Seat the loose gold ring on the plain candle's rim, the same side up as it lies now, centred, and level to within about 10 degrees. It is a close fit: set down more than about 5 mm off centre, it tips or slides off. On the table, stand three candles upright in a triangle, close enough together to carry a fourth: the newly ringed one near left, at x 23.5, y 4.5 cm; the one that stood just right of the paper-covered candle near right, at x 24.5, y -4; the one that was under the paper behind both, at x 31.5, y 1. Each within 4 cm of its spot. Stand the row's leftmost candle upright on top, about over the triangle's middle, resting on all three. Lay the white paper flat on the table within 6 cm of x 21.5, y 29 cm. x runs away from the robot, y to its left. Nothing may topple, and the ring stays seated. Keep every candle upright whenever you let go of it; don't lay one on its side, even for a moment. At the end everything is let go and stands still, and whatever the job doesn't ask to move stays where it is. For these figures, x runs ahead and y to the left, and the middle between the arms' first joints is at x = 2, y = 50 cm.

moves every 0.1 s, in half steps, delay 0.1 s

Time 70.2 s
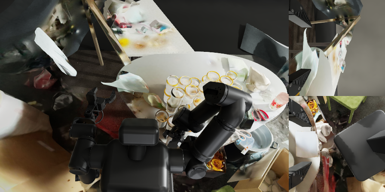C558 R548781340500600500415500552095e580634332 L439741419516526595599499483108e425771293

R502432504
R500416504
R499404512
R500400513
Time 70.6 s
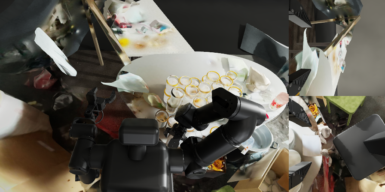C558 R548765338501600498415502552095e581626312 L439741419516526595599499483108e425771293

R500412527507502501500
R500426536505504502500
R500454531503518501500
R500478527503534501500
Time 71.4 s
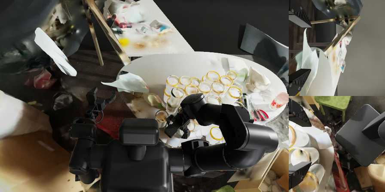C558 R548750348499600500437499577095e577621295 L439741419516526595599499483108e425771293

R501504524499536498500e501500520
R494504525500536500500
R498506528500536500500
R501506529500536500500e497502530
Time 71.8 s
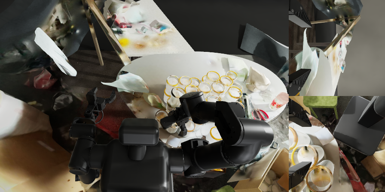C558 R548750353500600500460500592095e574621299 L439741419516526595599499483108e425771293

R501508526500536500500e507506532
R494506525500532500500
R496504515498520501500
R500504513500516500500e514508520
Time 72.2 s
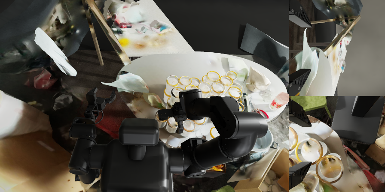C558 R548751358500600500480500598095e573621304 L439741419516526595599499483108e425771293

R500504513500518500500e521510521
R494504512498516501500
R496502511498514501500
R500502509500512500500
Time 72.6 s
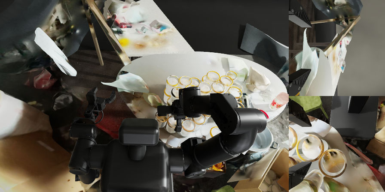C558 R548752361500600500492500600095e575622307 L439741419516526595599499483108e425771293

R501502511500512500500e516508515
R500504509500514500500e521510516
R495502507501510502500
R497502504
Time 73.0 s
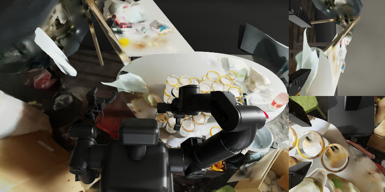C558 R548752363501600500502500600095e576623310 L439741419516526595599499483108e425771293

hold
hold
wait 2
R498504501
R498508501
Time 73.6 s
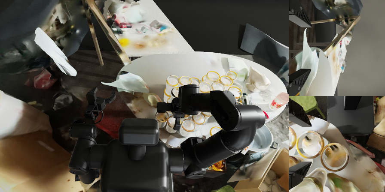C558 R548752363500600500502500600095e576623311 L439741419516526595599499483108e425771293

R498510501
R498508501e514508515
R498510501e517510516
R496510500
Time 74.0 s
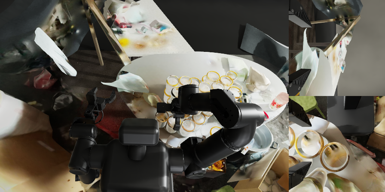C558 R548754363500600500503499600095e577624313 L439741419516526595599499483108e425771293

R499510498
R500508500
R499508498
R499510498
